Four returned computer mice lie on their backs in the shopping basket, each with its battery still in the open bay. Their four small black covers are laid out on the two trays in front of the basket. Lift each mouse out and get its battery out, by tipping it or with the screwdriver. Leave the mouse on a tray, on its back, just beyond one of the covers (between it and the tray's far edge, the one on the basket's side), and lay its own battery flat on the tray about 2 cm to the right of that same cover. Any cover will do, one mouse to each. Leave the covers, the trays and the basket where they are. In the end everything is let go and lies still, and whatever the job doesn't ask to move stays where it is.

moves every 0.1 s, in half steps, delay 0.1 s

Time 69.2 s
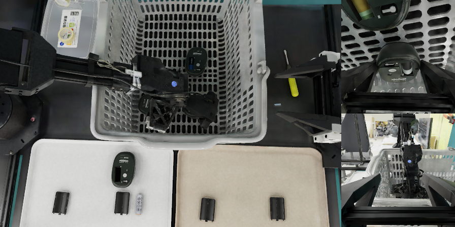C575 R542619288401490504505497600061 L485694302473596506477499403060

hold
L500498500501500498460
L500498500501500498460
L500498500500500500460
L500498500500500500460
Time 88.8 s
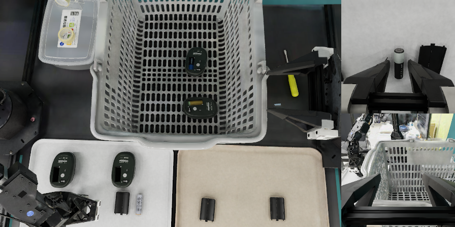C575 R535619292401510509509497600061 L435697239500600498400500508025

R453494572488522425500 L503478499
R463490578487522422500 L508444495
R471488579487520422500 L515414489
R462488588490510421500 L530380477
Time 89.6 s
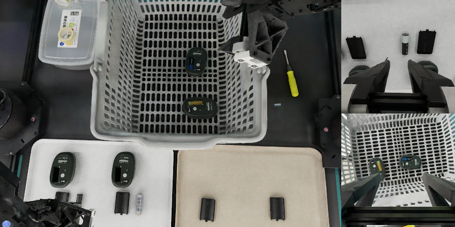C575 R516624323456589511510493599061 L440670235499600499400499509025

R478530579497454452500 L530418488
R493522551509442467500 L520450493
R500516532516432476500 L514470497
R507510522518428481500 L513480499
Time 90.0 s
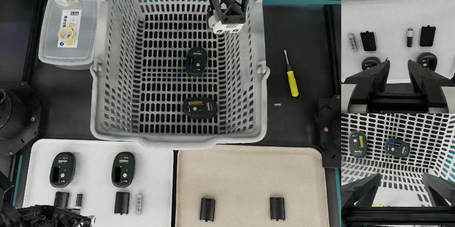C575 R512633334479598502472492596061 L442662234498600500400498509025

R510506519520428482500 L513480499495498496500
R511506517520426482500 L513482499497498497500
R509508514518424481500 L511482498497498497500
R506508511514424482500 L508486501
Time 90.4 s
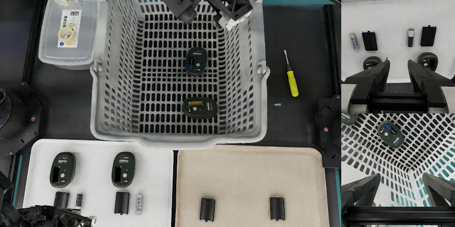C575 R514639338491599505429490570061 L443661234499600499400499509025

R505508508512424481500 L506490500
R507514509512430481500 L504494500
R505522508511438483500 L503496499
R504550506517456485500
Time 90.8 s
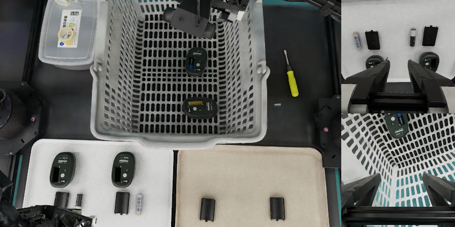C575 R515644340500600508407497536061 L443660234500600498400500508025

R506578502520472488500
R508602497523484492500
R508612497526492495500
R508608497523496496500
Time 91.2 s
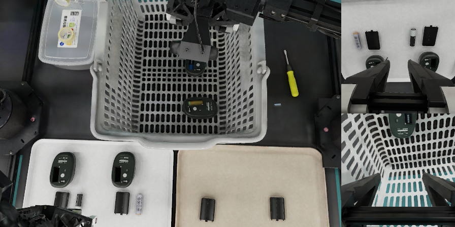C575 R515664341506597522402502519061 L443660234500600498400500508025

R506600496518496498500
R508586497511498500500
R508572497506498500500
R507544498
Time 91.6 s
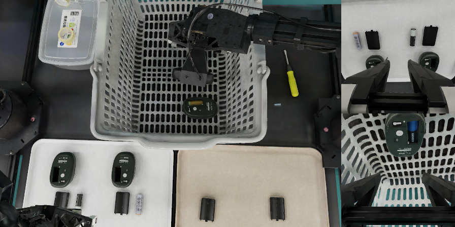C575 R516683341507595529402502518061 L444660234500600498400500508025

R505524498
R504504495
R504494495
R504486495
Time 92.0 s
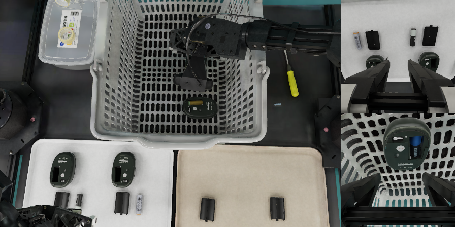C575 R516688341507595530402502517061 L444659234500600498400500508025

R505486498
R505484498
R501484496
R501484498
